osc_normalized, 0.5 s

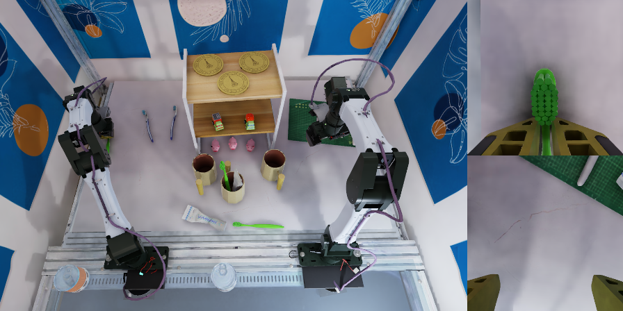R 355 -314 161, 13 -1 -99, 31 -95 5, 67. L 484 512 13, 9 1 -100, 16 -99 0, 7. Camera -164 -7 960, 50 0 -87, -2 -100 -1

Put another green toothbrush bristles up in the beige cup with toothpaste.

[0.000, 0.000, 0.000, 0.000, 0.000, 0.000, -0.44, -0.155, -0.303, 0.439, -0.141, -0.246, -0.258, 1.00]
